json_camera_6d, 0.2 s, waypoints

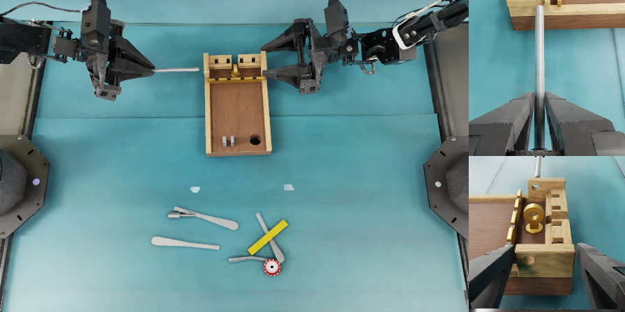R 68 -197 718, -99 8 12, -4 -96 29, 45. L -174 -177 708, 82 13 56, 4 96 -28, 7. Camera 685, 0 -28 -96
{"right": {"position": [0.068, -0.197, 0.718], "rotation": [-0.140, -0.284, -0.949, -0.040, -0.956, 0.292], "gripper": 0.045}, "left": {"position": [-0.174, -0.177, 0.708], "rotation": [0.574, -0.253, -0.779, 0.043, 0.959, -0.279], "gripper": 0.007}}

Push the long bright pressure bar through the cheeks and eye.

{"right": {"position": [0.068, -0.197, 0.718], "rotation": [-0.142, -0.284, -0.948, -0.040, -0.956, 0.292], "gripper": 0.000}, "left": {"position": [-0.168, -0.176, 0.712], "rotation": [0.568, -0.254, -0.783, 0.040, 0.959, -0.282], "gripper": 0.000}}
